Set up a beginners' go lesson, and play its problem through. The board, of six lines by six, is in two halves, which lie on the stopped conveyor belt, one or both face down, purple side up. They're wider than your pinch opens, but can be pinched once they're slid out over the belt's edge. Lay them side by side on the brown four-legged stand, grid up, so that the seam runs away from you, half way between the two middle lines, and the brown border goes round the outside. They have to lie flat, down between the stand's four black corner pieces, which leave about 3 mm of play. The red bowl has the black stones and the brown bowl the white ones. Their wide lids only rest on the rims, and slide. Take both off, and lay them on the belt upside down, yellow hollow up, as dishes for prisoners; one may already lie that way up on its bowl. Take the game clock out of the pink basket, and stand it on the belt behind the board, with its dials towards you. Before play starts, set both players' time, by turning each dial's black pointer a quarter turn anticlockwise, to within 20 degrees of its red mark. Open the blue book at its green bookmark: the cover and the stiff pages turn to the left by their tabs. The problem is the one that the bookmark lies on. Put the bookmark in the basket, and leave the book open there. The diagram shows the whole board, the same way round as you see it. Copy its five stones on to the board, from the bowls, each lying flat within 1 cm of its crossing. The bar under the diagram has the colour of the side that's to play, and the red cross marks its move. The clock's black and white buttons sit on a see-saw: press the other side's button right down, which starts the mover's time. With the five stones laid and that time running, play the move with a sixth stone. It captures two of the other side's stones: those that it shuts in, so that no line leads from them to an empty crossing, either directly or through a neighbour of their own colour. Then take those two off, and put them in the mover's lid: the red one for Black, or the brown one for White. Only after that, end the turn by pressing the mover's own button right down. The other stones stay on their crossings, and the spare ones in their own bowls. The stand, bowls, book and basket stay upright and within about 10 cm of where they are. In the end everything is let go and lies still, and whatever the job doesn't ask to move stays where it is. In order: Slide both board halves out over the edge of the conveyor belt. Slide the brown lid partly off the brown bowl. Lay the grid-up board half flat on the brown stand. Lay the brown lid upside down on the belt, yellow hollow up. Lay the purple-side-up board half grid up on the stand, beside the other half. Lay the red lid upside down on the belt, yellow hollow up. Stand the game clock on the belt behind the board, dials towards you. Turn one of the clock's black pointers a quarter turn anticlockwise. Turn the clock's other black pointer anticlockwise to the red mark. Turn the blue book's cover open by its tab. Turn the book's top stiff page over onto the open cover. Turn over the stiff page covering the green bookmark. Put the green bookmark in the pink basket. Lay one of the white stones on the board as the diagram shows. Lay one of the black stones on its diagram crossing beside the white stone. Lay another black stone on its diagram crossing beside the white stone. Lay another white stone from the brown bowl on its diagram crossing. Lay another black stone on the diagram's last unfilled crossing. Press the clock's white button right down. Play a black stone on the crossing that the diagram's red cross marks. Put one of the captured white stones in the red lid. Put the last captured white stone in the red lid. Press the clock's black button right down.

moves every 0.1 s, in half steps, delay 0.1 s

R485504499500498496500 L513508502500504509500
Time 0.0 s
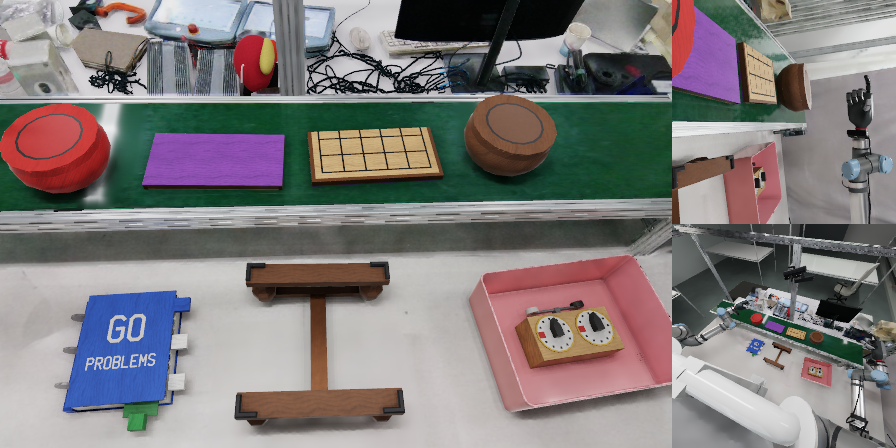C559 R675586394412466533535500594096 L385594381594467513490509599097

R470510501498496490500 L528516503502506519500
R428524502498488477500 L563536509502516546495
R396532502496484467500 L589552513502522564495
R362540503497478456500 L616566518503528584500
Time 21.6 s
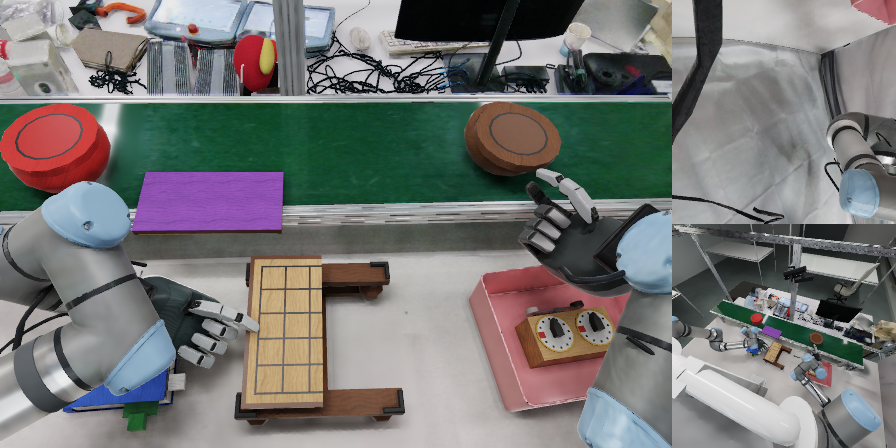C559 R587634355483482597504598519031 L478669306599496511503600509013

R500510504497514510500
R501504503498506504500
hold
hold
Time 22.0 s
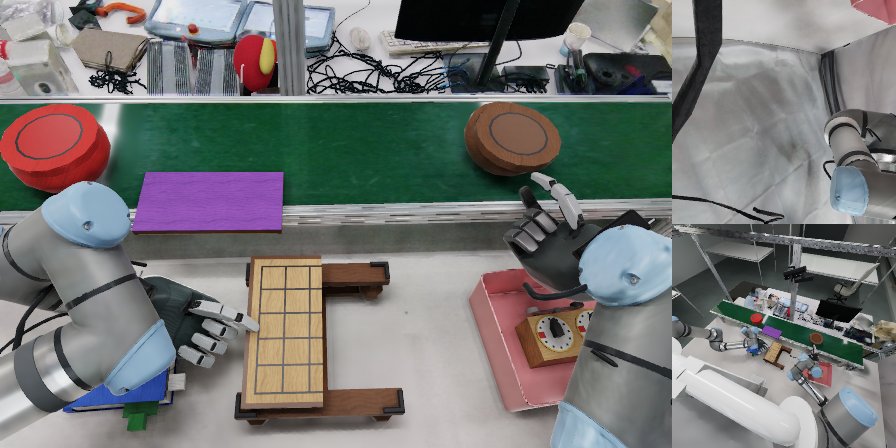C559 R587637355494483598499599517031 L478669306599496511503600509013

hold
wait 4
R500498513 L500506500
R499496524 L500512500
R498492539 L499522502
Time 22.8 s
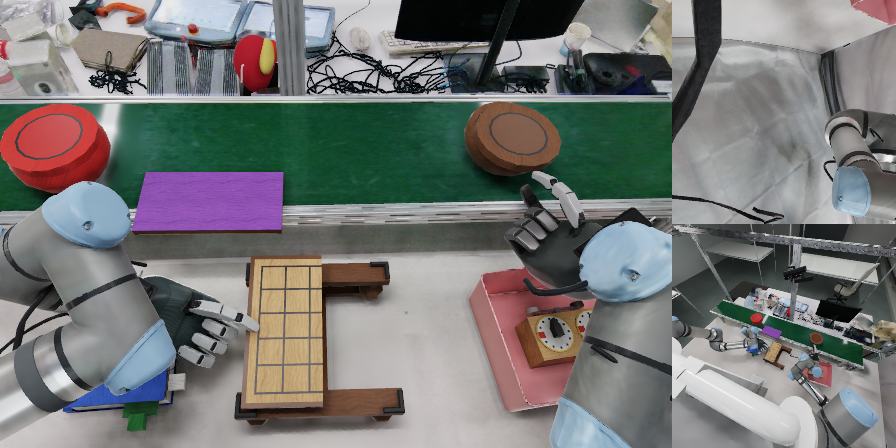C559 R587637357494483598499599517031 L478669306599496511503599510013

R498492544 L498528499
R498492544 L498526495
R498494535 L498520490
R497496519 L499514488
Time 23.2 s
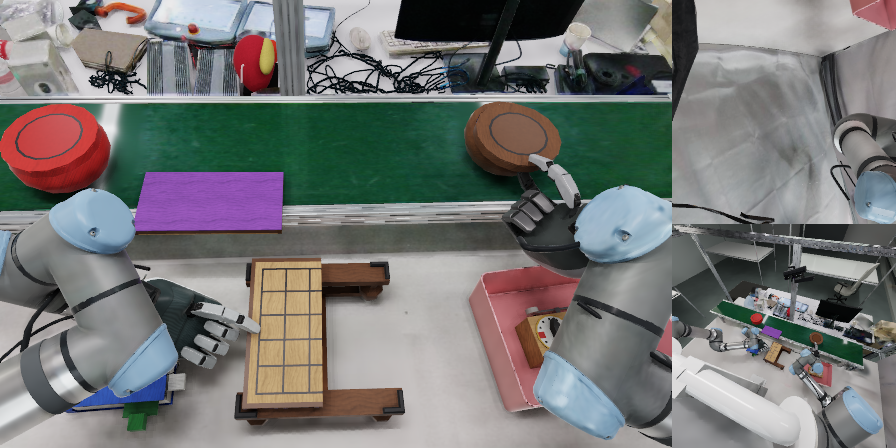C559 R587635364494483598499599517031 L477673306599496511503599510013

R498498508 L500508487497498501494
L501508489493498501494
L500510491487500500494
L500512496485502499494
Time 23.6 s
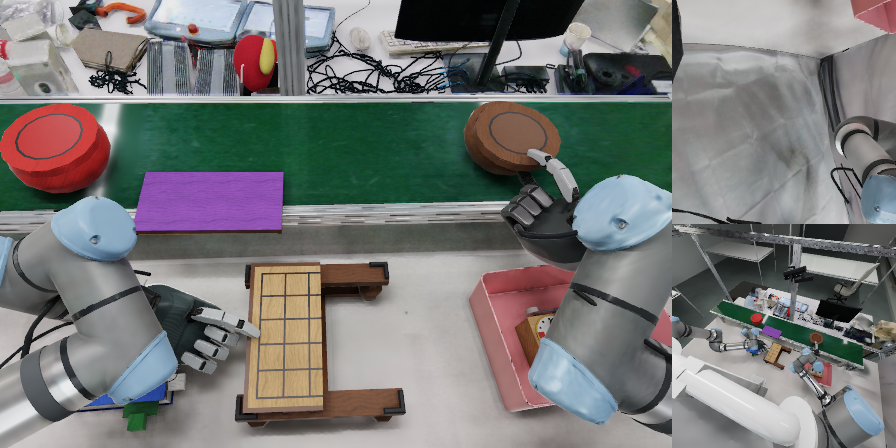C559 R587635366494483598499599517031 L477674305599496512503600509013

L500508500487500498494
R500500500502500501472 L500504500494500499538
R500500500500500500472 L500502500497500501538
R500500500500500500494 L500500500500500500521
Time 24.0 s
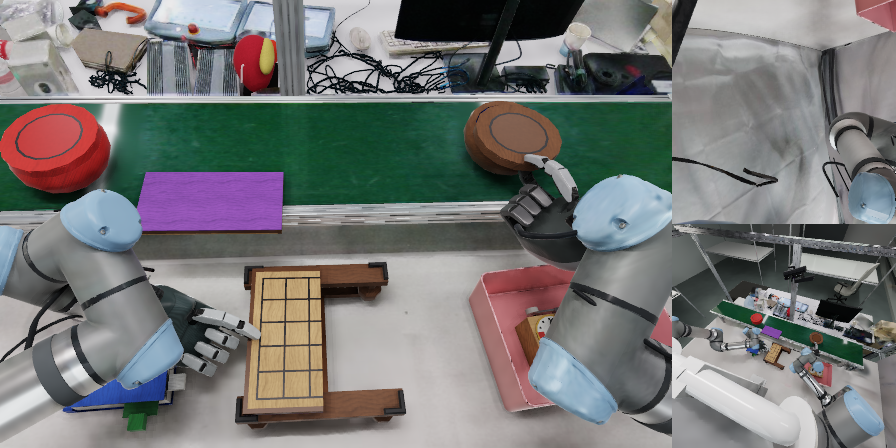C559 R587635366494483598499598517014 L477676305599497512503600501025

R499502497500500500494 L500500500500500500507
R500500500500500500494 L500500500500500500505
L501500498499500502505
L500500500499500502505
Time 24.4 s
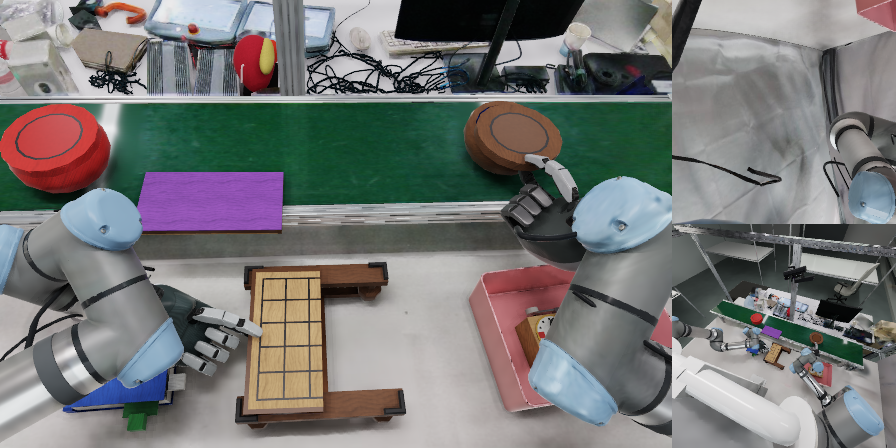C559 R587635366494483598499599517014 L477676305599497512503600501035

L500500500500500500505
L500500500500500500505
L500500500500500500505
L500500500500500500505
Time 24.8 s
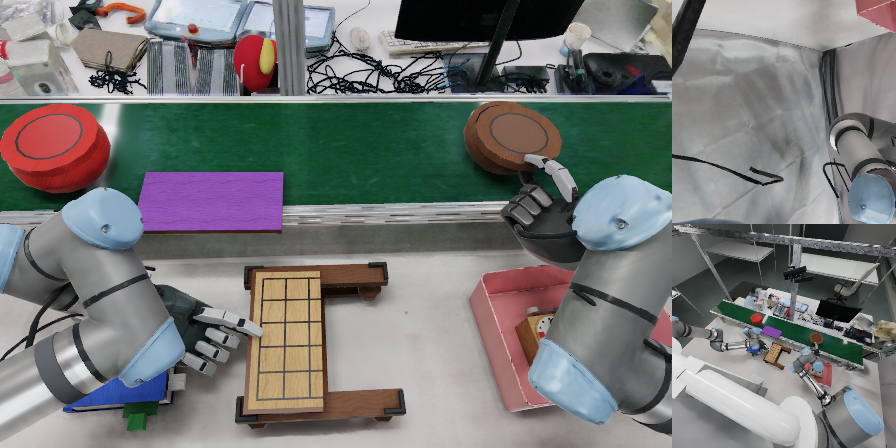C559 R587635366494483598499599517014 L477676305599497512503600500035

L500500500500500500505
L500500500500500500505
L500500500500500500505
L500500500500500500505
R501484498 L486500497
R500468496 L470500496
R496452494508490493493 L452498494
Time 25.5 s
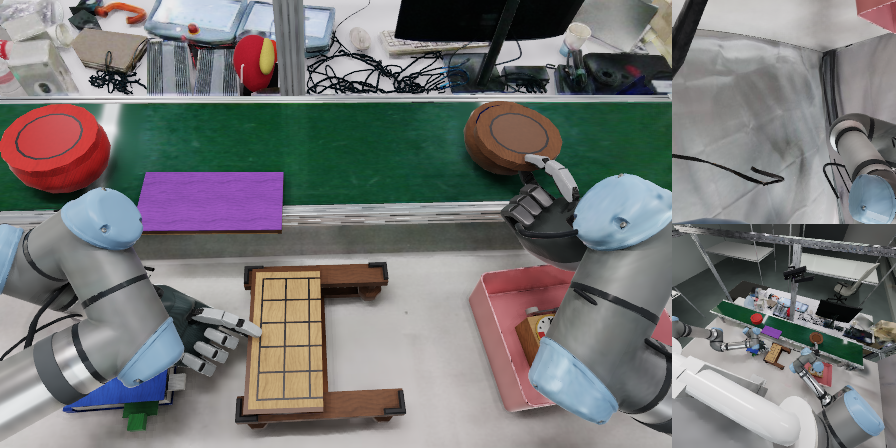C559 R587634366494483598499599517014 L476676305599497512503600500035

R493448492513482487493 L443498494
R488458492526464470493 L455472496
R483470494533452461493 L474448498
R479482492541440449493 L488428505500492500500
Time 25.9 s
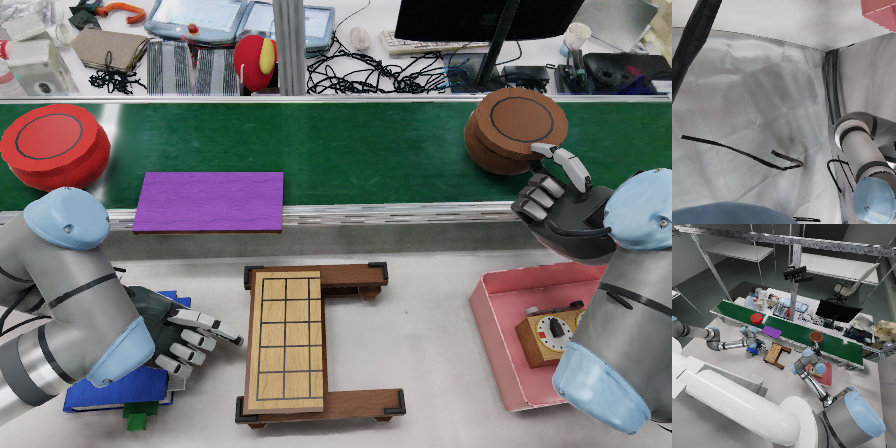C559 R585625364477475594507596527014 L468673304599497512503600500035

R474482489545438446493 L490428511500484500500
R476482490549442442493 L487444527500460500505
R476482490553446439493 L483466538500444500505
R476486490555452438493 L479480552499422502506
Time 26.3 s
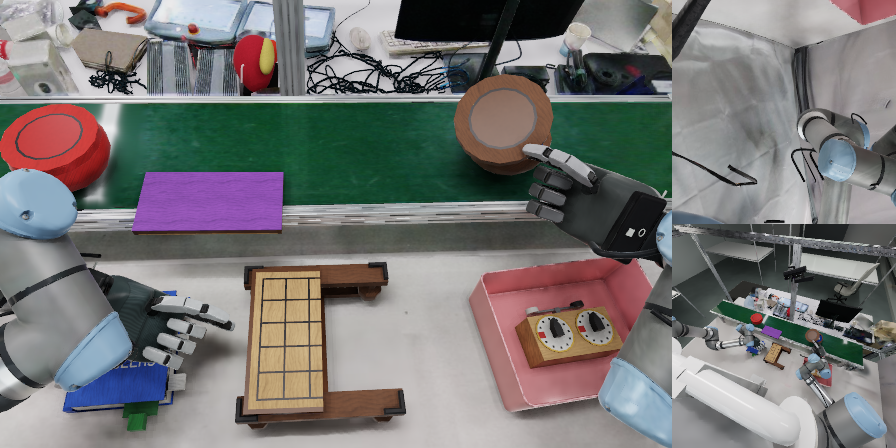C559 R580623362434467568522578559014 L466662307596497527503600501035

R476486490558454437493 L479482556497414501506
R476490490561458437493 L476480562497408501506
R475490492561462437493 L478480563497408501506
R475494492564468436493 L478478563497408501506
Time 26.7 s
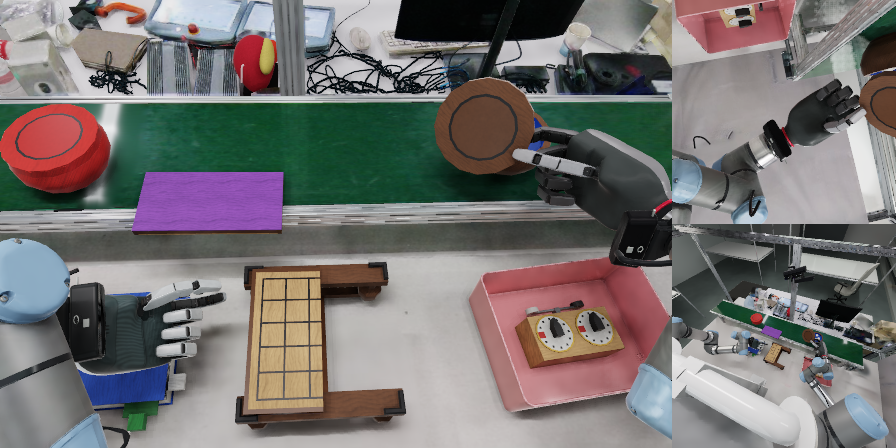C559 R575621360408481534524540588014 L461658318568498573501600501037

R473496491565472437493 L481478560497408501505
R472500488568478436493 L481482555500416500506
R469504487570480437493 L485484553499422502506
R469508487570488437493 L488488537500446500505
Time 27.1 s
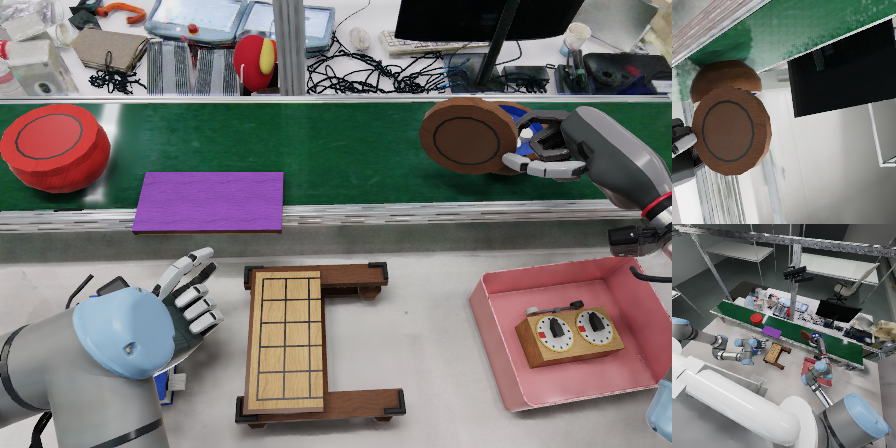C559 R570620359402511515514492599014 L458654329518500598500600500038

R469510487570492437493 L495492524499462502505
R467514486565500441493 L496498509500486500505
R468516488563504442493 L500500504500494500505
R468522488557510448493 L501502498500500500505
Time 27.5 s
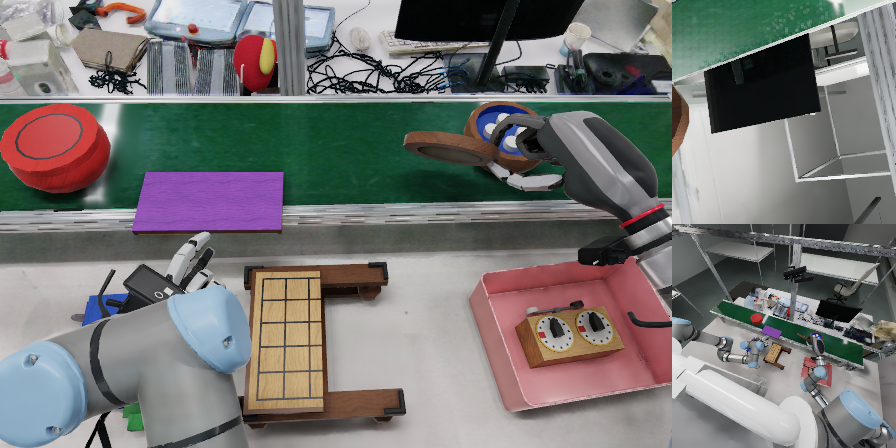C559 R564622357411541522497448586014 L456653333496500600500600500039

R469522487555514449493 L500502500500500500505
R467528486550520453493 L498502499500500500505
R469532487547524454493 L501500498500500500505
R469538487542530456493 L500500500500500500505
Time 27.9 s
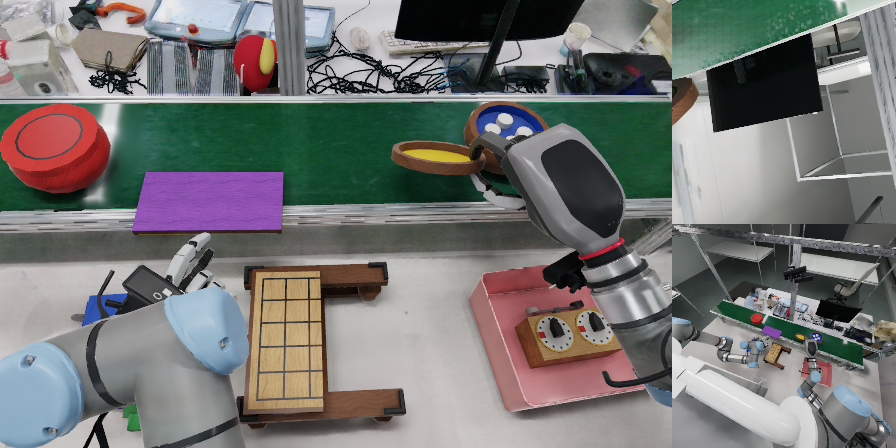C559 R558626354430555547484425564014 L456653333497500600500600500039

R469538487538532459493 L500500500500500500505
R474552489530530468493 L500502500500500500505
R479564492521524475493 L498500499500500500505
R489562495511512487493 L500500500
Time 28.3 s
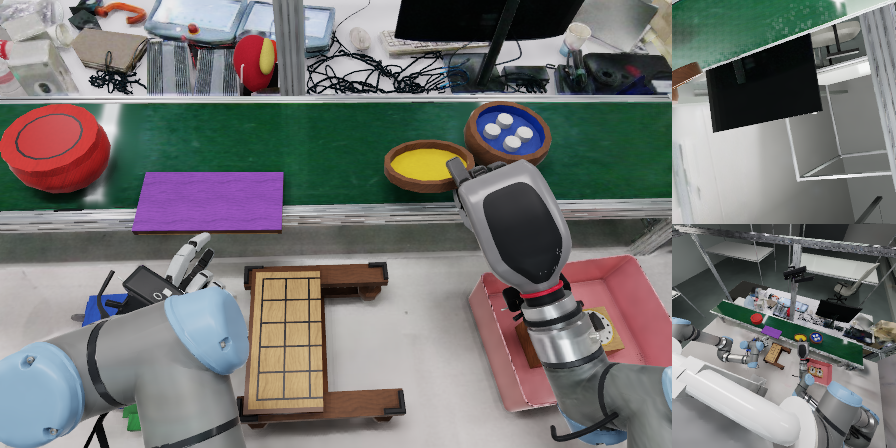C559 R552633352455555570475417549014 L456653333496500600500600500039

R495550497503506495493
R501526498500500500527
R499514497500500500527
R499502497500500500514
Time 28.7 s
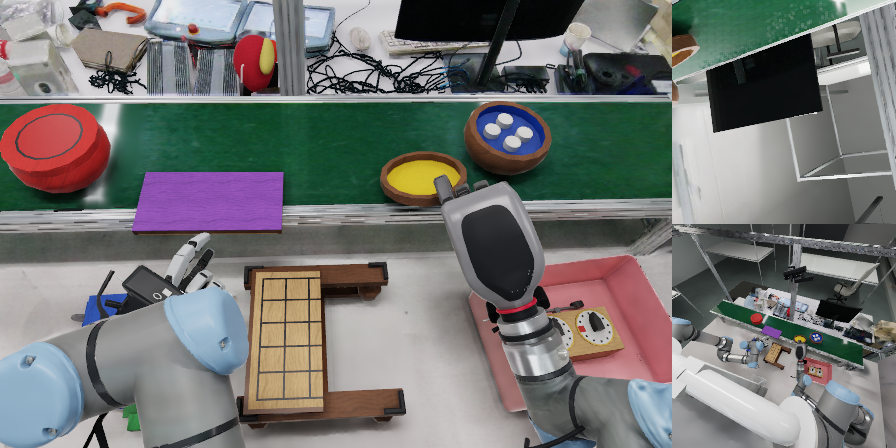C559 R551641352460554574474416548019 L456653333497500600500600500039

R500504500498500499506
R501504498498500499505
R498502499500500500505
hold
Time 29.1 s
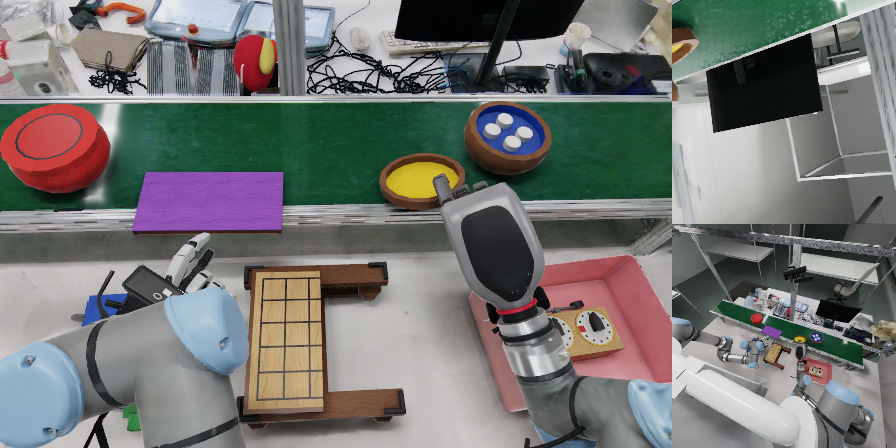C559 R551641352460555574474416548026 L456653333497500600500600500039

R500516500500500500509
R500528500500500500509
R497544501500500500513
R496548503500500500511
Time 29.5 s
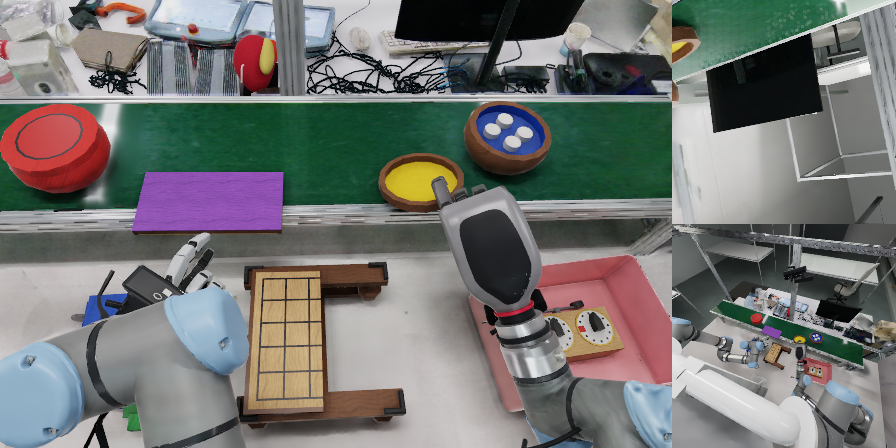C559 R551644352460554574474416547031 L456653333497500600500600500039

R496548503500500500512
R499542502500500500510
R497524487500500500507
R496510473500500500506
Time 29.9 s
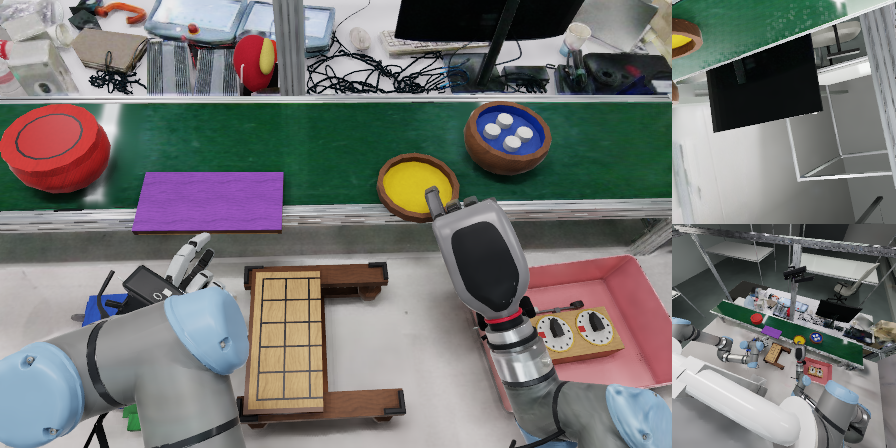C559 R551652352460554574474416547040 L456653333497500600500600500039

R492500453500500500505
R492498445500500500505
R487488451498500499505
R482478464498500499505
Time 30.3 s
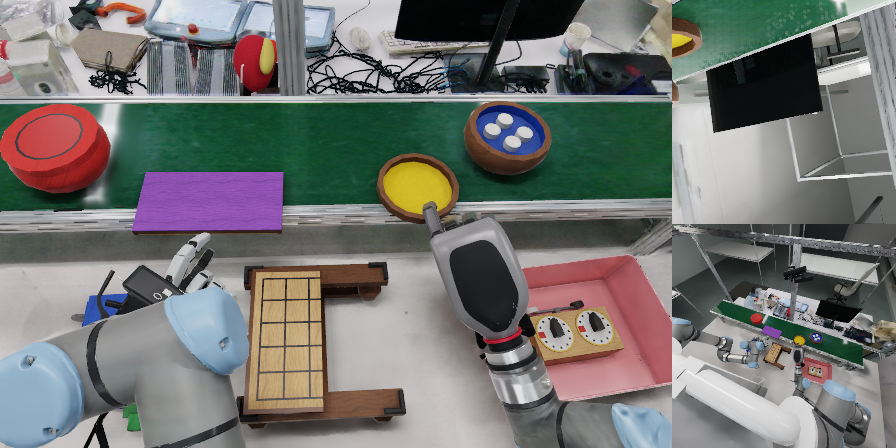C559 R549652344460554574474416547041 L456653333497500600500600500039

R478470487500500500505
R479470498500500500505
R485480526500502500505
R492486547500502500505
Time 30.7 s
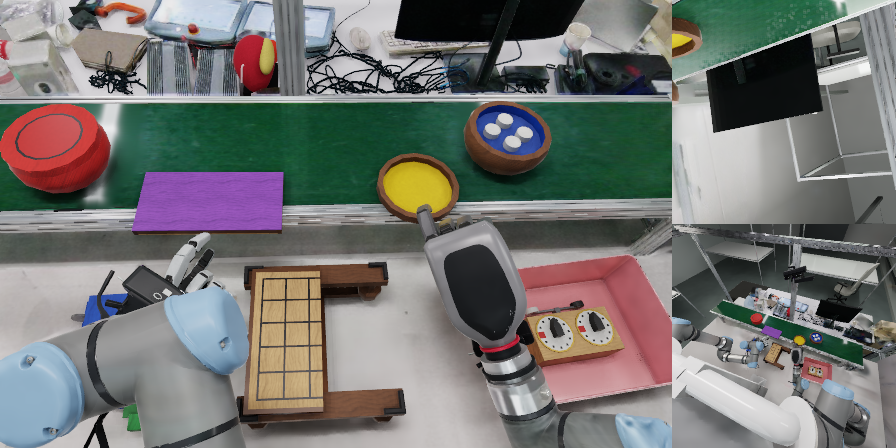C559 R545648342460555573473416548041 L456653333497500600500600500039

R497498559500502500505
R499500555500500500505
R496500552500500500505
R499498551502500501505
